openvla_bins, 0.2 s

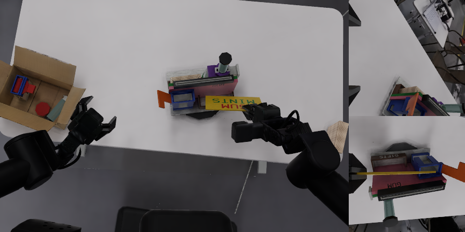R 215 -20 1208, -35 -33 88, 1 -94 -35, 3. L -215 -22 1245, 37 -57 73, 74 66 13, 84. Camera 1420, 0 -23 -97

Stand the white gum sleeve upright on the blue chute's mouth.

118 112 116 108 124 123 0 111 127 129 122 115 140 201
